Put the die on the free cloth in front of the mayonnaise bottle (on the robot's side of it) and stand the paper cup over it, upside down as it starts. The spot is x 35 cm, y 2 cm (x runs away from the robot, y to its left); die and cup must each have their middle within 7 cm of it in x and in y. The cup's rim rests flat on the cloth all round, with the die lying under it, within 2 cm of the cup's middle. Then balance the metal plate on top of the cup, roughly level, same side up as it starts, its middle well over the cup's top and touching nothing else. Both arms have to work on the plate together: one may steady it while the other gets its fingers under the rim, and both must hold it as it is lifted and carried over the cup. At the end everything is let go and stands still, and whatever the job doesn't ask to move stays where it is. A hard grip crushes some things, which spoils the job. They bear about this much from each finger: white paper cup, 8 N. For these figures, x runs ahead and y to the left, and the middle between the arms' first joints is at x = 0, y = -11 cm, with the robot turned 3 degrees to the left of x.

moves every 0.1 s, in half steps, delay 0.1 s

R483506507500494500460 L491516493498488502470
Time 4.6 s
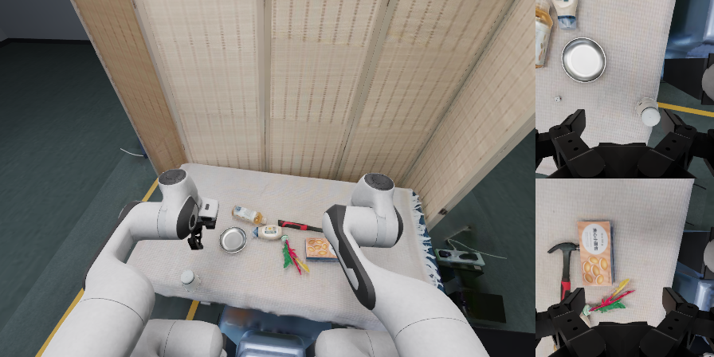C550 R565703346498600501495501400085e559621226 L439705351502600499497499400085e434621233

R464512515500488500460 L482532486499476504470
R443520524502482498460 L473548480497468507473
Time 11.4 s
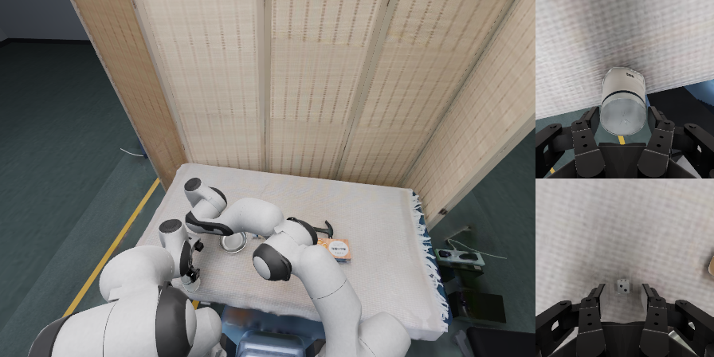C550 R424771406499599510599499514040e511673325 L414759332493598484591500459055e442612265

R498516500 L498514500
R498518500 L498516500
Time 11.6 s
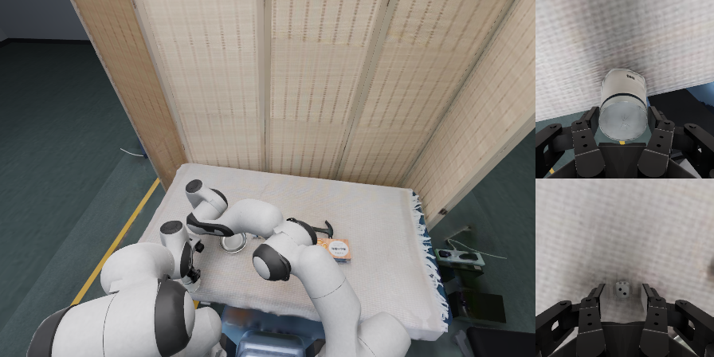C550 R424772406499599510599499514040e511674325 L414760332493598484591500459055e441612266

R498512502500500502460 L496514499
R500504502500500502460 L498508498
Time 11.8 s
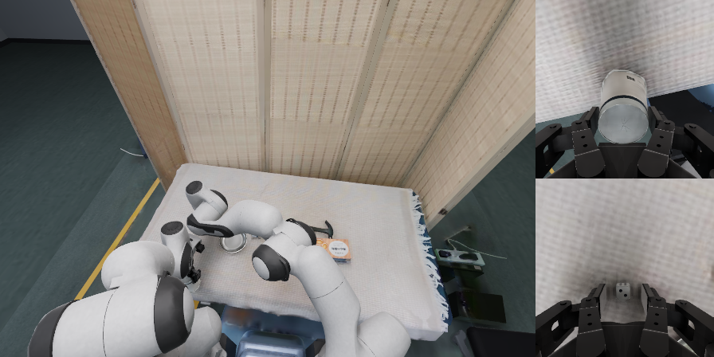C550 R423775406499599510599500514036e511675325 L414761332493598484591500459055e441612268

R500494502500500500463 L498506498
R500494502502500502473 L498506498
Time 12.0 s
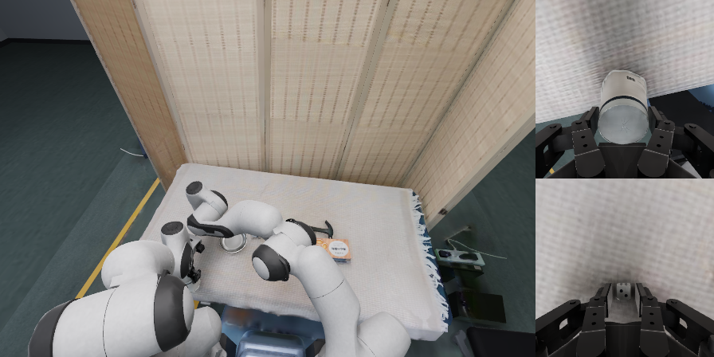C550 R423774405499599510599499515018e511675325 L414761332493598484591500459055e441612268

R500494502500500502482 L498506498
R502498498500500500485 L498506498
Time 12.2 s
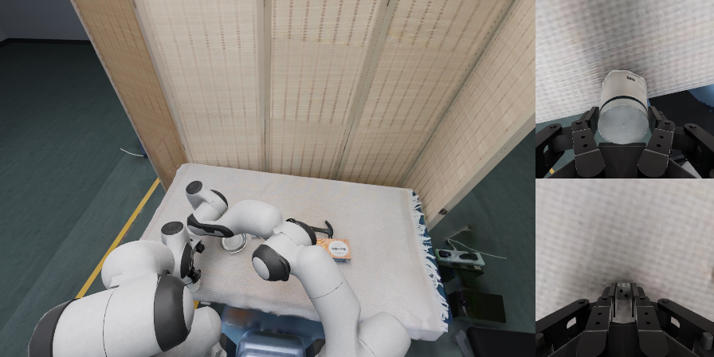C550 R423774406499599511599500515014e511674325 L414761332493598484591500459055e441612268

R502500498500500500485 L498504498
R500500498500500500485 L498504498
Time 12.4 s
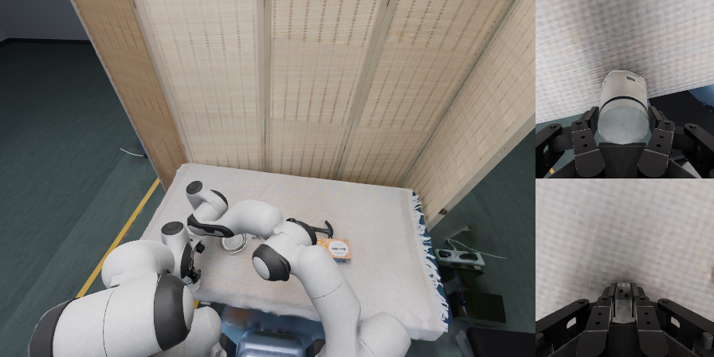C550 R423774406499599511599500515014e511674325 L414761332493598484591500459055e441612268

L498504498
L498504498
L498504498
L498504498
R502486500 L498482498
R502470500 L498458498
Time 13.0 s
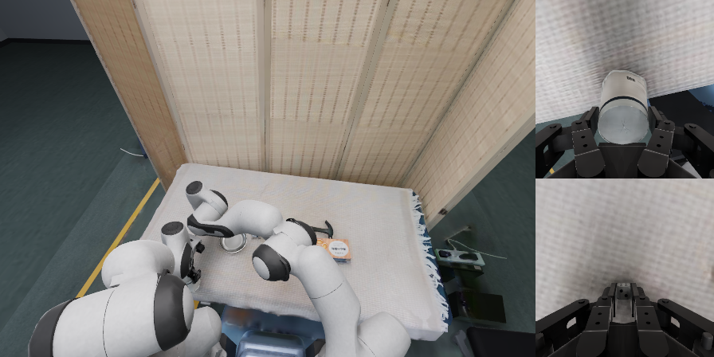C550 R423773406499599511599500515014e511674325 L414761332493598484591500459055e441612267

R500448500 L498438498
R499440496 L502438500
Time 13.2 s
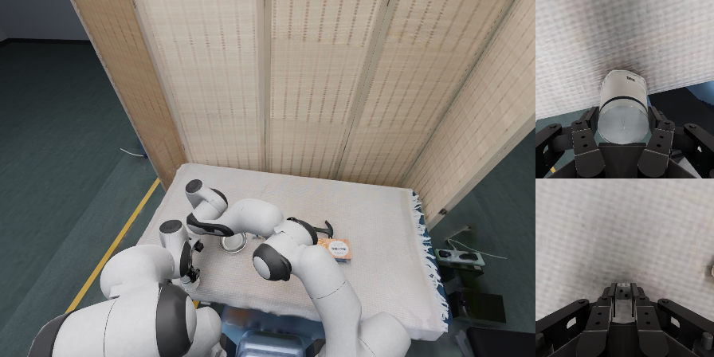C550 R423770406499599512599500515014e512672325 L413756332492598484591501459055e443613262

R499458496 L502470500
R501480496 L502492500
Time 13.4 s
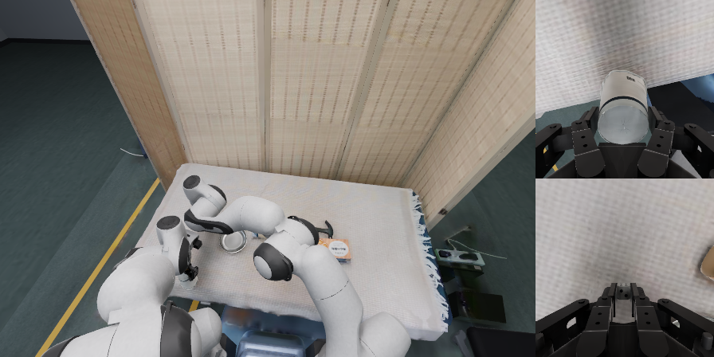C550 R423762406499599512599499514014e512668324 L413750332492598484591501459055e446614255

R502494498 L502504500
R500490500
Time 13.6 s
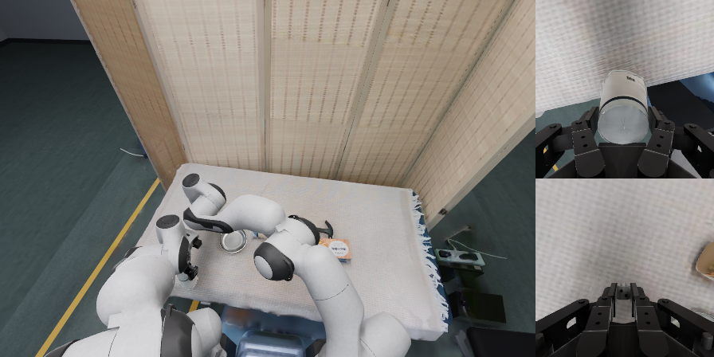C550 R423762405499599511599499514014e513667324 L413751332492598484591500459055e446614254

R498484500
R500492498
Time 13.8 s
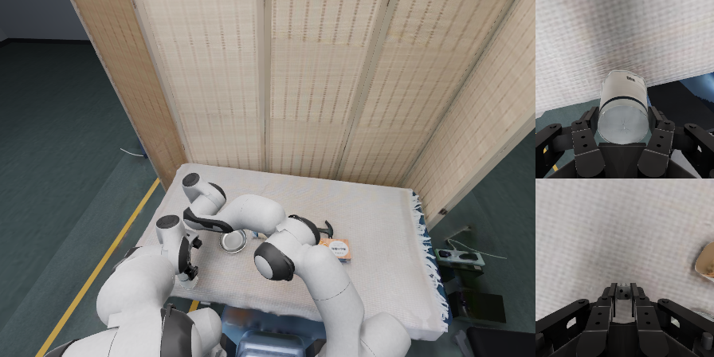C550 R423760406499599512599500514014e513667324 L413751332492598484591500459055e446614254

hold
hold
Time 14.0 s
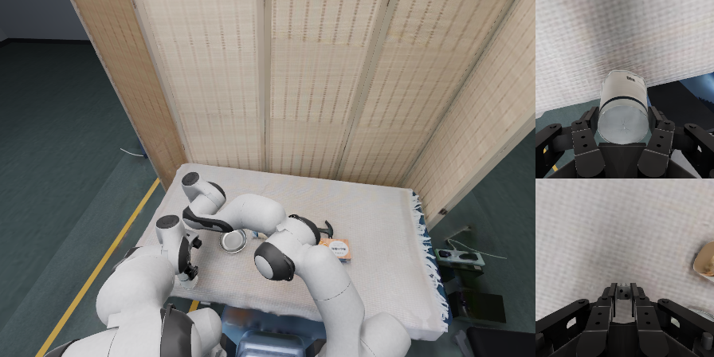C550 R423760406499599511599499514014e513666324 L413751332492598484591500459055e446614254

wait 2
R514492486
R530484471
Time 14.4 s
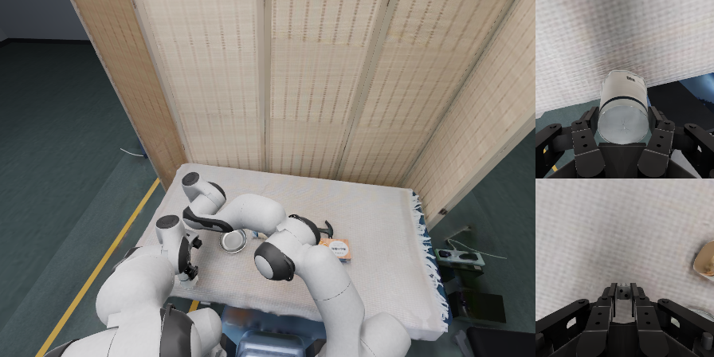C550 R424760405499599511599499515014e514664323 L413751332493598484591500459055e446614255

R548480455500504500490
R551486450500508500490
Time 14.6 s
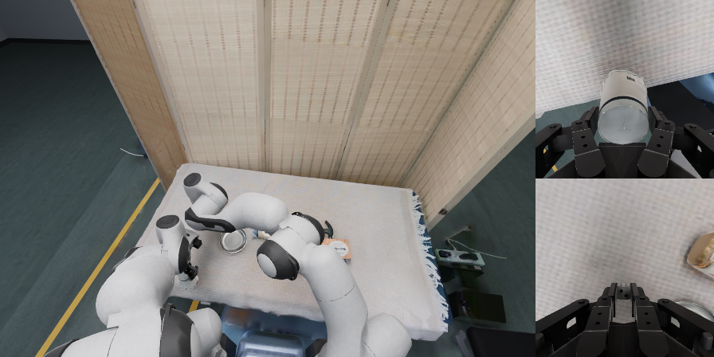C550 R428757401499599511599499514014e517658322 L413751332493598484591500459055e446614255

R551498448500508502490
R549502448500510502490
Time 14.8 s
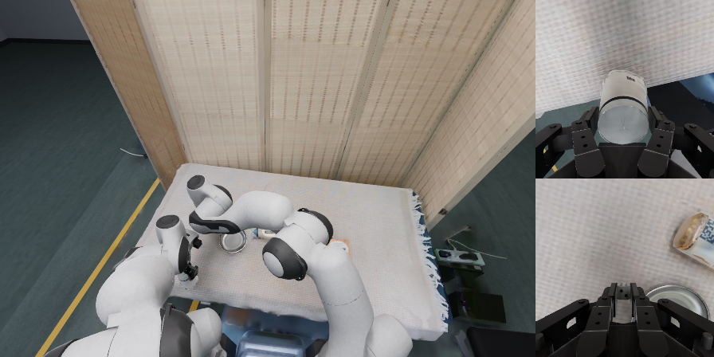C550 R433757396499599511599499511014e521650320 L413751332493598484591500459055e446614255

R553500450500510500490
R551498450500510500490
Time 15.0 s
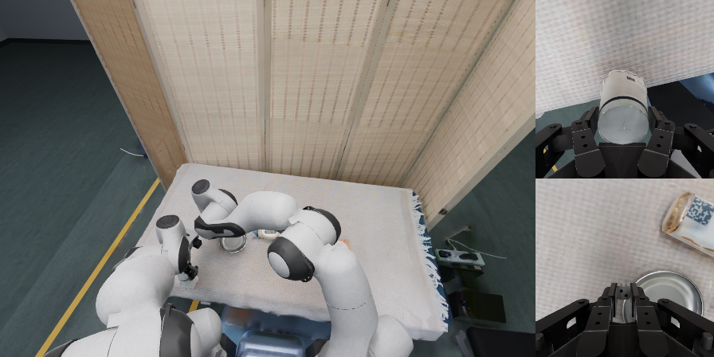C550 R438757392499599511600500508014e523646318 L413751332493598484591500459055e446614255

R549498450500512502490
R551500450500512502490
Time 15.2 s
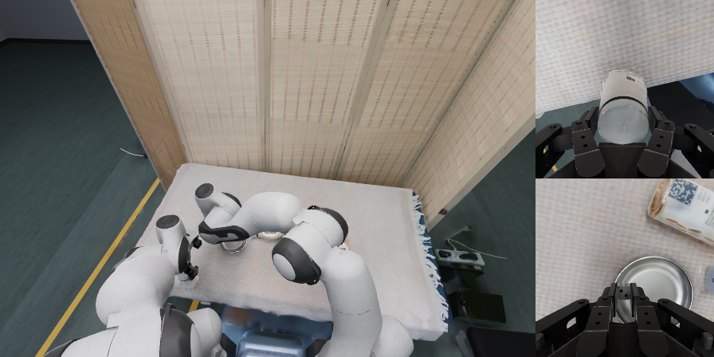C550 R442757387500599511600500504014e526641315 L413751332493598484591500459055e446614255

R553500450502510500490
R551498450502510500490
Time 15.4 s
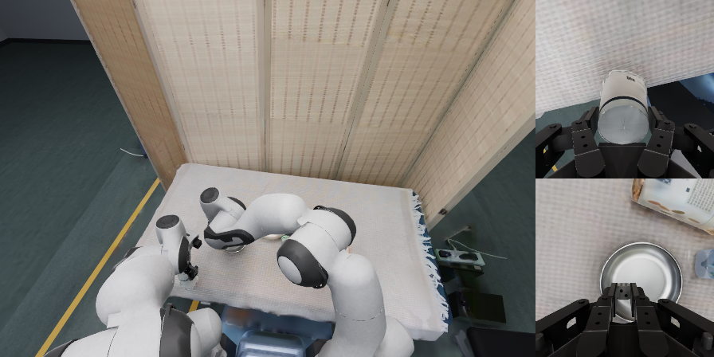C550 R449757381500599511600500499014e529635311 L413751332493598484591500459055e446614255

R552498452502510500490
R552500454500510500490
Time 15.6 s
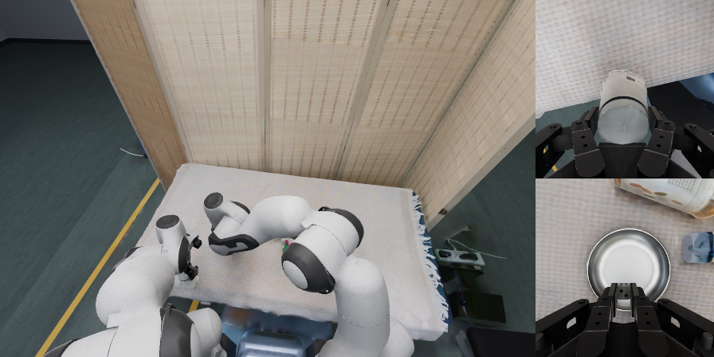C550 R453757377501599511600500497014e531632308 L413751332493598484591500459055e446614255

R552500452500512500490
R551500450500512502490
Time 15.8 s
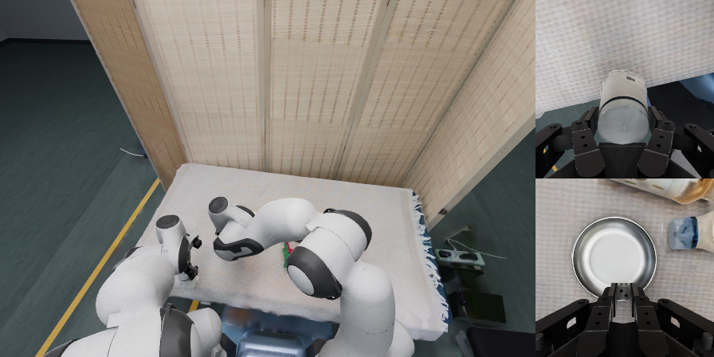C550 R458757372502599511600499493014e533629305 L413751332493598484591500459055e446614255

R551502450502510502490
R552506452500512500490
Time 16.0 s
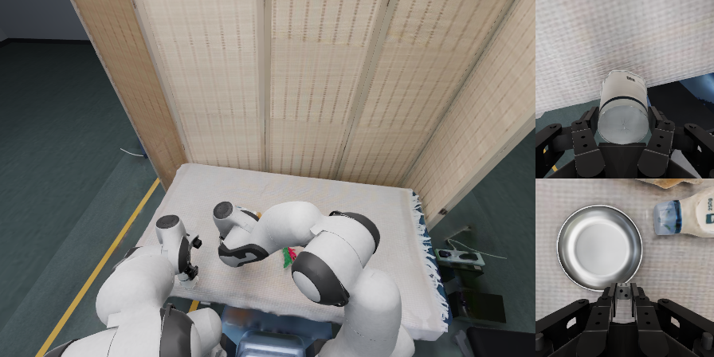C550 R464757366502599511599500488014e536625300 L413751332493598484591500459055e446614255

R546520457500512500490
R543530459500510500490
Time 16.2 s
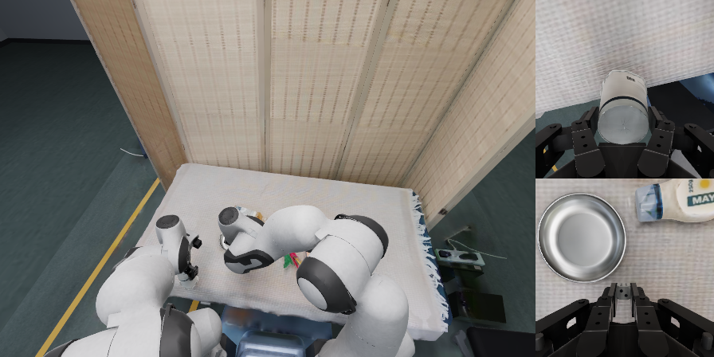C550 R468758362502599511599499484014e537623298 L413751332493598484591500459055e446614255

R536548469
R529556476
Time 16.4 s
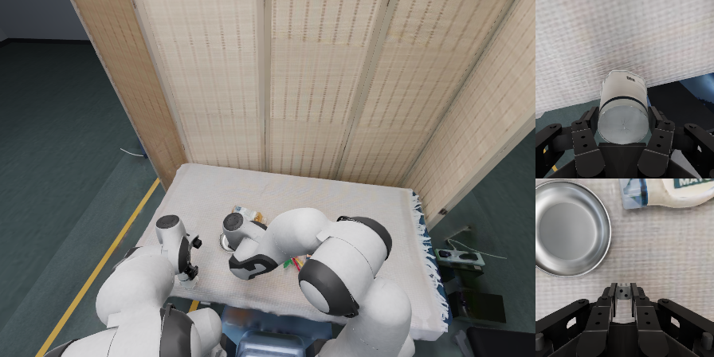C550 R472762358503599510598499482014e538623297 L413751332493598484591500459055e446614255

R512550488
R505540495
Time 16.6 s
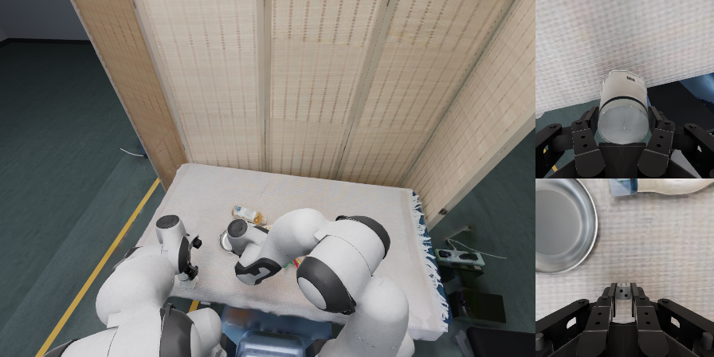C550 R475767355503599510598499481014e537624299 L413751332493598484591500459055e446614255

R500526502
R500522502
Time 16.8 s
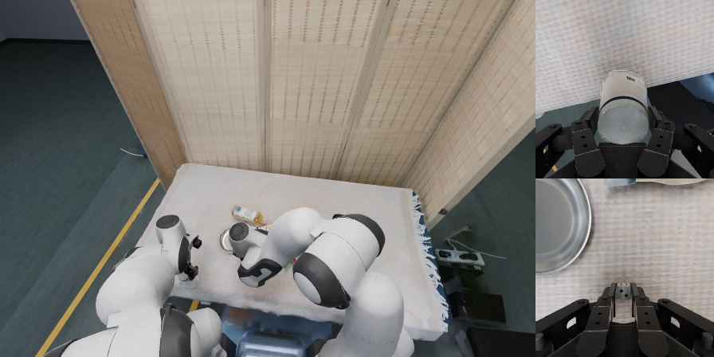C550 R475772355503599510598499481014e536626301 L413751332493598484591500459055e446614255

R500512502502500502519
R500504502502500502519
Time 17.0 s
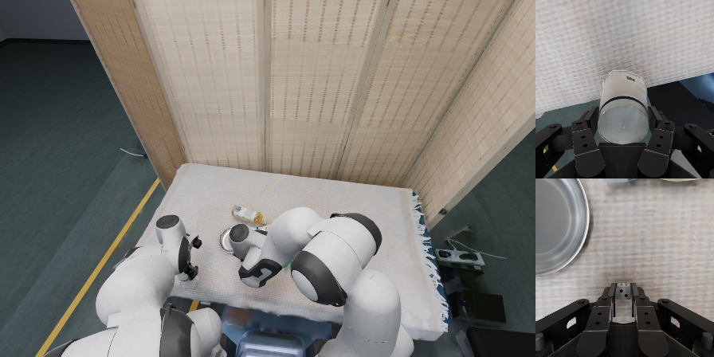C550 R475773355502599510598500481014e535626302 L413751332493598484591500459055e446614255

R500498502502500500519
R502500500500500498511
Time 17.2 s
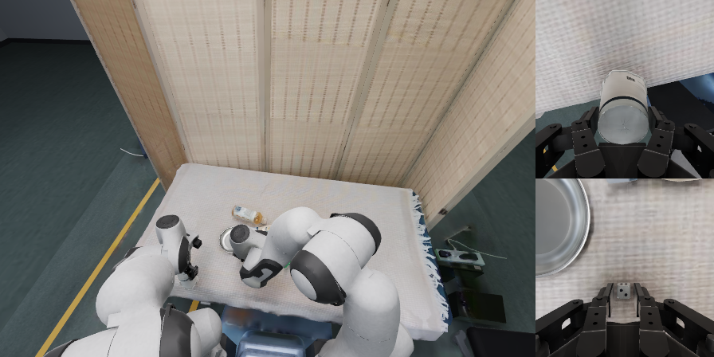C550 R475773355502599511598500482027e535627302 L413751332493598484591500459055e446614255

hold
hold
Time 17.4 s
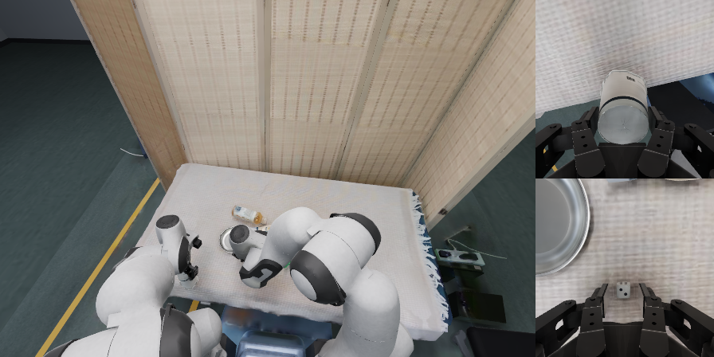C550 R475773355502599511598500482033e535627302 L413751332493598484591500459055e446614255

hold
hold
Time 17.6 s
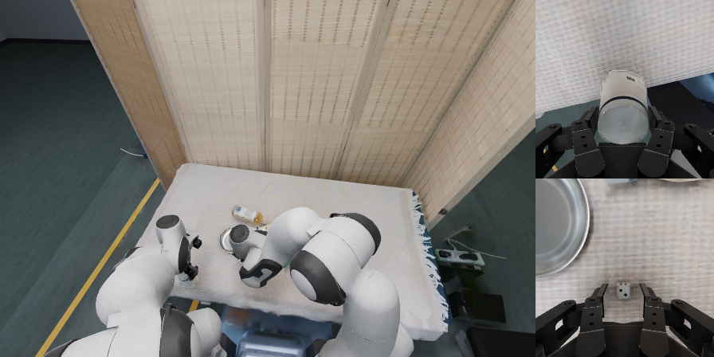C550 R475773355502599511598500482034e535626302 L413751332493598484591500459055e446614255

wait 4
R500474500
R500450500
R508428501
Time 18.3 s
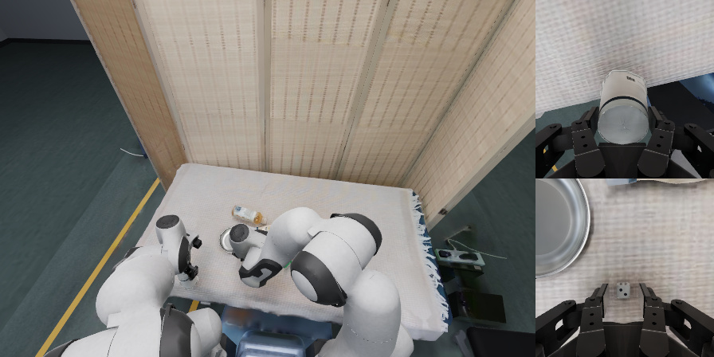C550 R475771356502599511598500481034e536625300 L413751332493598484591500459055e446614255

R516430502
R519436503
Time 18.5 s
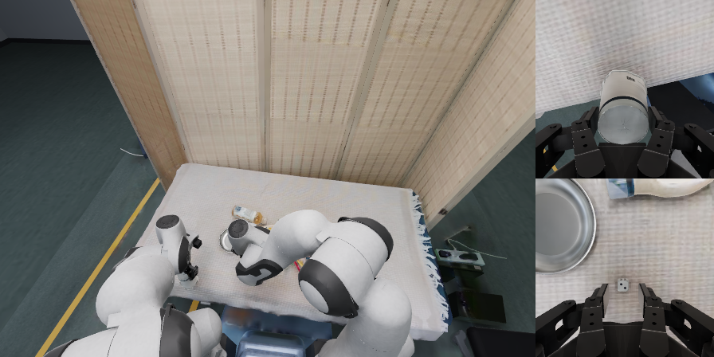C550 R476761356503599511598499481034e540621294 L413751332493598484591500459055e446614255

R529444508499500506488 L519500505
R542450510498500512488 L536500513500496500500
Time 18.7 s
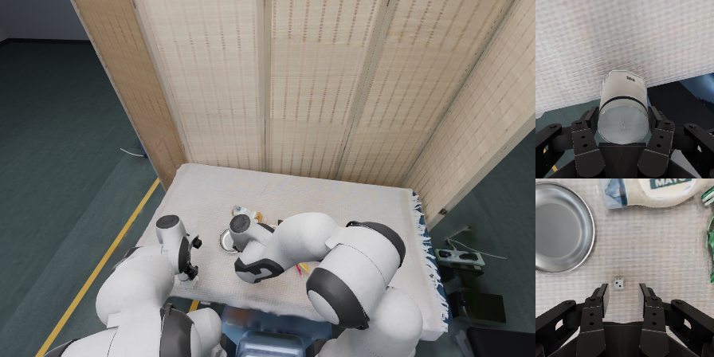C550 R478755357501599511598501481030e543618289 L414751332493598484591500459055e446614254

R561468515498498514491 L555500520500492500500
R561480519498498514500 L558500522500490500500
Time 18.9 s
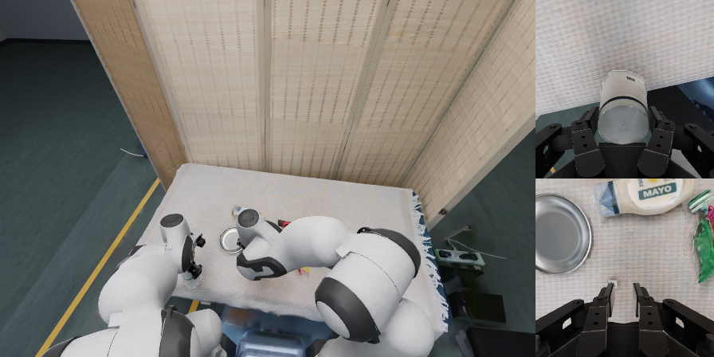C550 R485751359496599510598506481022e546616285 L420751334493598484592500461055e445614255

R557488518498498514500 L560500522500490500500
R557490520498498514500 L558500522500490502500
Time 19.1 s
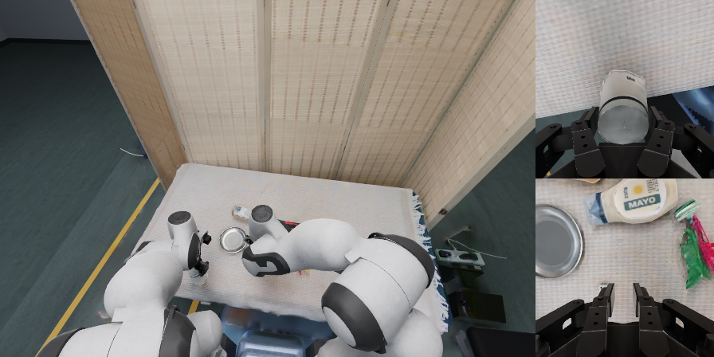C550 R491750361491599509598510482022e548615282 L426751337494599484594500465055e445614256

R562490521500498514500 L560500522500492500500
R561490519500498512500 L560500522500492500500
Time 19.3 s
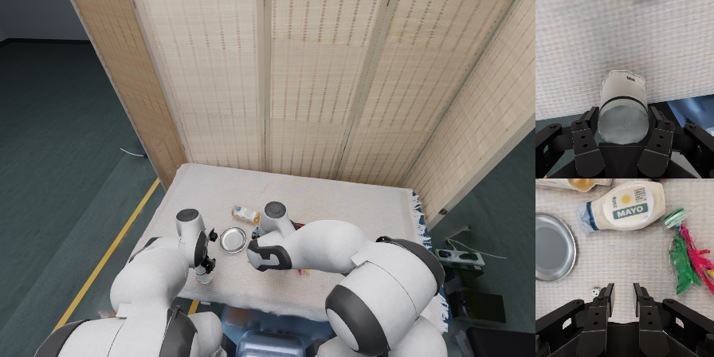C550 R497748363486599509597515482022e550614280 L432751339494599484595500467055e445613258

R561490519498498512500 L558500522500490500500
R561488519498498512500 L558500524500490502500
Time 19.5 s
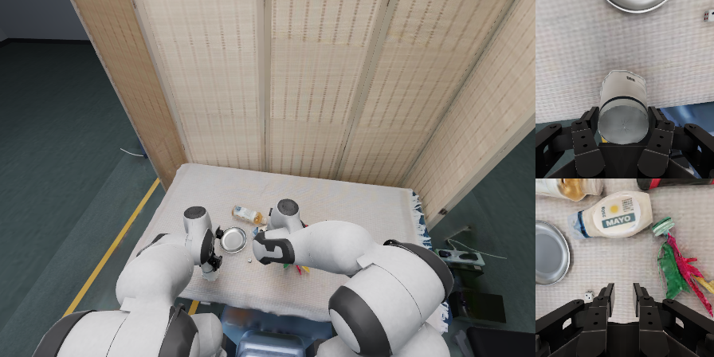C550 R504747365482598508597519482022e551614278 L438751341495599484596500471055e445613260

R560488522498500514500 L558500522498490500500
R557490520500500512500 L557500520498492500500
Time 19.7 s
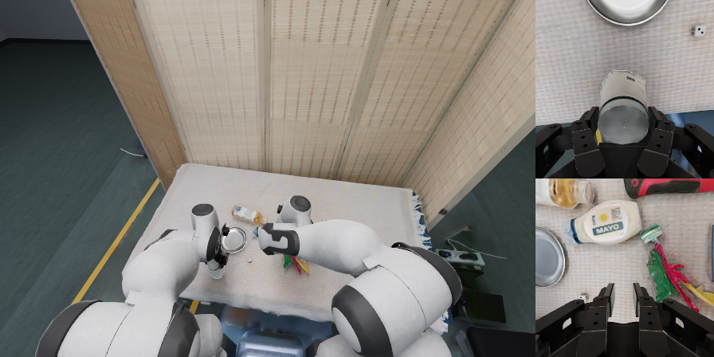C550 R508746367479597508596523482022e552614278 L443751343496599483596500473055e445613262

R536496509499498508500 L534500513
R529496508499498506500 L528502512500496502500
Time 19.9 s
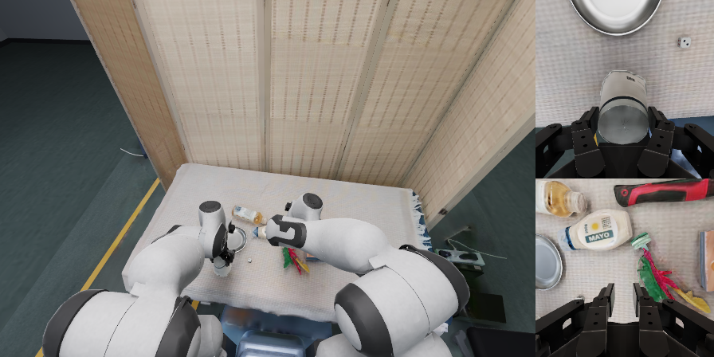C550 R515746369474596507595527482022e554613277 L449750345496598483597500475055e445613265

R528494510499498506500 L526502510500494500500
R537492515499500506500 L534500513502494500500
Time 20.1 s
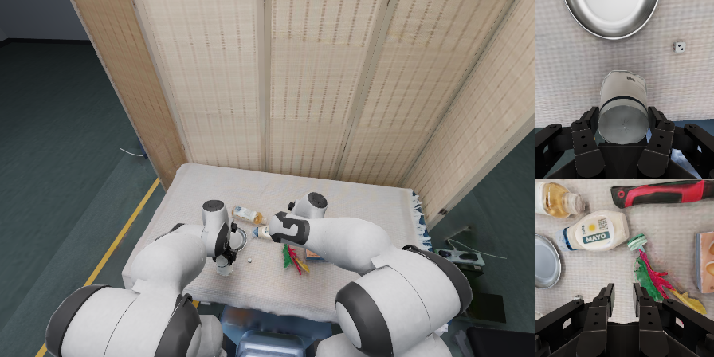C550 R517745370472596507594529482022e555613277 L452751346496598482597500477055e445613267

R528494510499500506500 L526500510
R517496506 L517500506
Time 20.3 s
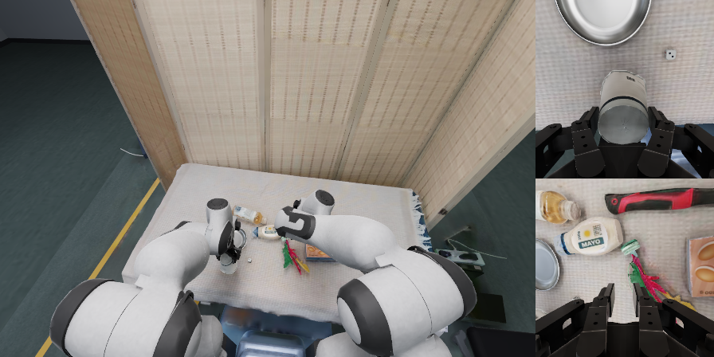C550 R521745371470595507593531482022e555613277 L455750347497598483598500479055e445613268

R515498504501498504500 L515502506500498500500
R517498506 L515502506500496500500
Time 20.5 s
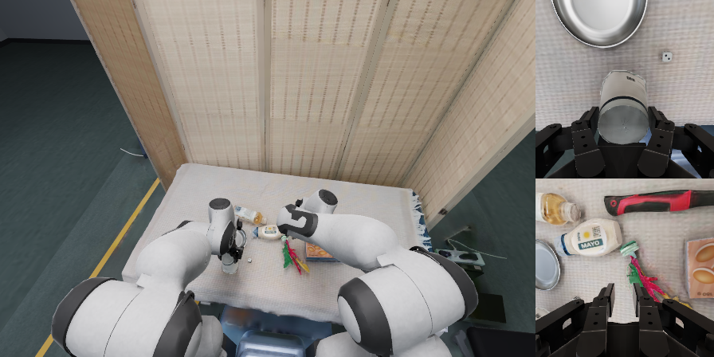C550 R521744371469595507593531482022e555613277 L456750348497598483598500479055e445613268

R515498506499500504500 L513502506
R513496506 L513500504
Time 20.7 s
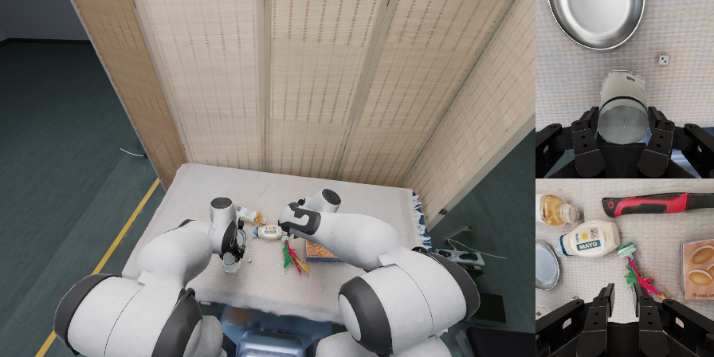C550 R523744372468594506593533482022e556613277 L458751348497598483598499480055e445613269

R515498506 L513500506500498502500
R515500504500500502500 L511500505
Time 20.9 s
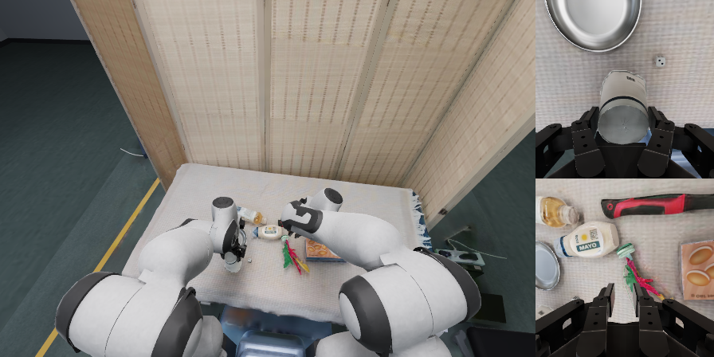C550 R524744372467594506593533482022e556613277 L459751349497598483598499481055e445613270

R508500501 L504500501
hold
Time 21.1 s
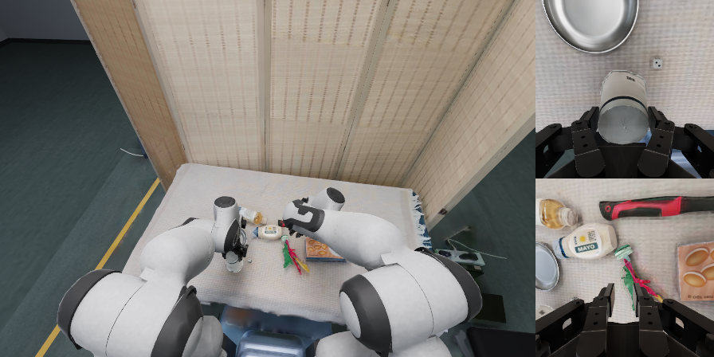C550 R525744373467594506592534482022e556613277 L460751349497598483598500481055e445613271

hold
hold
